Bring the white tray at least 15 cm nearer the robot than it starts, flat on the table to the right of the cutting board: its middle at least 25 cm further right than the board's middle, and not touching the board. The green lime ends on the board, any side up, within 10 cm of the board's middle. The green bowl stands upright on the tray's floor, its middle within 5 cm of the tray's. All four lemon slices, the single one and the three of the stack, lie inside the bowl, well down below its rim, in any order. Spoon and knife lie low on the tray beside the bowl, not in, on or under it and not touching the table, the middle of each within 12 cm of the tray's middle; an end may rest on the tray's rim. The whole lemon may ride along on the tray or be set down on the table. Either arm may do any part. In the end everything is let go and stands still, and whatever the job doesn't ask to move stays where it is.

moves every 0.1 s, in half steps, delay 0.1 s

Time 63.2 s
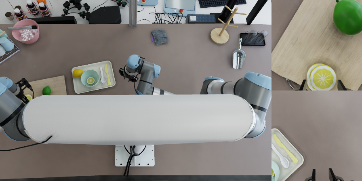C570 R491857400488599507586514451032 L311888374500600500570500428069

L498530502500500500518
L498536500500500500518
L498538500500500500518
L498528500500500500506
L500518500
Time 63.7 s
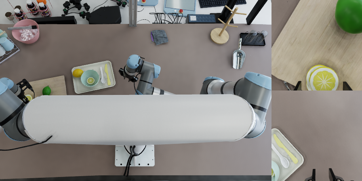C570 R491857400488599507586514451032 L311891374500600500570500428087

L500510500
L500504500
hold
hold
hold
L500500500500500500462
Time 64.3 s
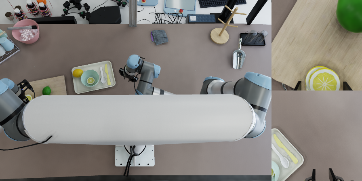C570 R491857400488599507586514451032 L311893374500600500570500428087

L500500500500500500462
L500500500500500500462
hold
L500500500500500500474
L500500500500500500489
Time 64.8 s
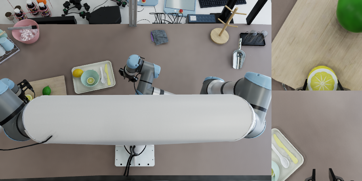C570 R491857400488599507586514451032 L311893374500600500570500428059

L500500500500500500490
L500474500500500500460
L500448500500500500460
L514400504500498500460
L523360507
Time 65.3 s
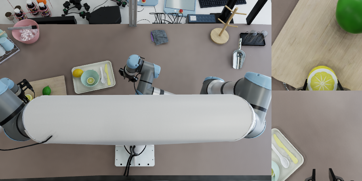C570 R491857400488599507586514451032 L311891374500600500570500428059

L571360524500492500490
L616370539500486500490
L660408553500482498490
L689440563500478498490
L708466572500476498490
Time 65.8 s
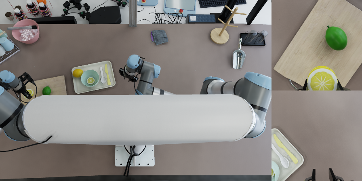C570 R491857400488599507586514451032 L323873378500600500573500432059

L718482575500474500490
L722490576500472500490
L723494576500470500490
L724496574500468500490
L726498575500468500490
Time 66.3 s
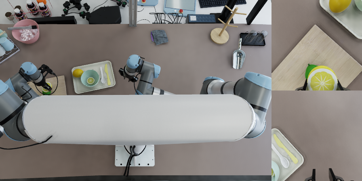C570 R491857400488599507586514451032 L355870390500600500582500442059

L726498575500468500490
L726498575500470500490
L725496577500472500490
L725496577500472500490
L716510573500474500490
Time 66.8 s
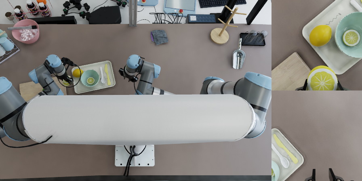C570 R491857400488599507586514451032 L389870402500600500590500456059

L710524572500476500490
L673556559500482500490
L637586546500486500490
L591600529500490500490
L554606518
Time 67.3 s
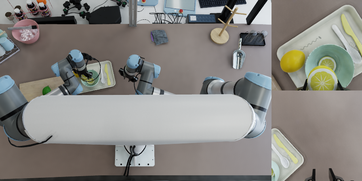C570 R491857400488599507586514451032 L417875412500600500594500467059

L529590508
L514574504
L506550501
L502532500
L502518500
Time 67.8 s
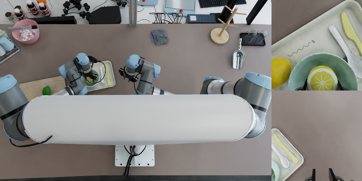C570 R491857400488599507586514451032 L422888413500600500595500469059

L500508500
L500504500
hold
hold
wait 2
L500500500500500500514
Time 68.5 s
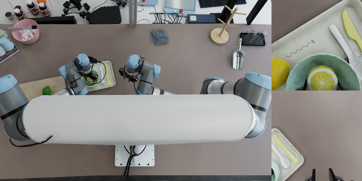C570 R491857400488599507586514451032 L422890413500600500595500469059

L500500500500500500511
L500480500500500500511
L500462500500500500511
L500422498500500500510
L498388498
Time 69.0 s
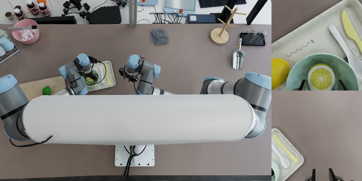C570 R491857400488599507586514451032 L423888413500600500595500469071

L492356485
L488332472
L482334455
L478344442
L476368438
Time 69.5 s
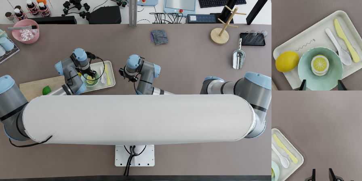C570 R491857400488599507586514451032 L422868410500600500595500469070

L475390436
L479416447
L482436457
L488458472
L492474483
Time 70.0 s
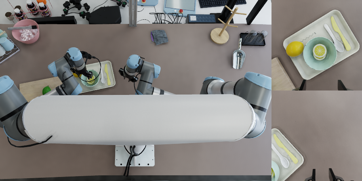C570 R491857400488599507586514451032 L419852402500600500595500469070

L495486491
L497492495
L496496499
hold
hold
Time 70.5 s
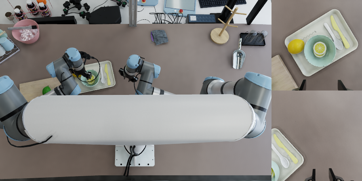C570 R491857400488599507586514451032 L418849400500600500595500469070

hold
hold
hold
hold
hold
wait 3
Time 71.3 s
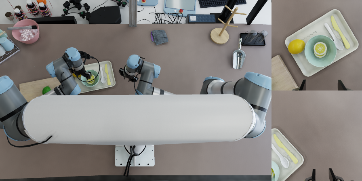C570 R491857400488599507586514451032 L418850400500600500595500469070

hold
hold
hold
hold
hold
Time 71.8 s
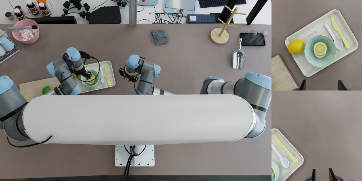C570 R491857400488599507586514451032 L418850400500600501595500469070

done
